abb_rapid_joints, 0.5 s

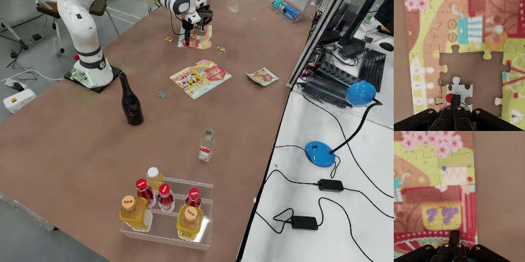R joints 61 34 4 -112 -4 148 48, 260 33 16, 0 1 -100, 34 -94 -1, 0. L joints -28 11 -15 -157 19 168 8, 272 255 19, 1 1 -100, -92 -39 -1, 0. Camera 851 -1140 873, -20 53 -82, 90 44 6
T_ROB_R: MoveAbsJ [60.7,34.4,3.7,-112.1,-4.5,148.3,48.1], vmax, fine, tool0;
T_ROB_R: g_MoveTo 0.0;
T_ROB_L: MoveAbsJ [-27.6,11.0,-14.5,-157.4,19.1,168.0,7.6], vmax, fine, tool0;
T_ROB_L: g_MoveTo 0.0;

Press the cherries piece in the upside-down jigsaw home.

T_ROB_R: MoveAbsJ [60.9,35.6,3.4,-112.3,-4.8,149.8,48.2], vmax, fine, tool0;
T_ROB_R: g_MoveTo 0.4;
T_ROB_L: MoveAbsJ [-29.6,13.4,-11.8,-156.7,22.1,169.4,4.5], vmax, fine, tool0;
T_ROB_L: g_MoveTo 0.3;
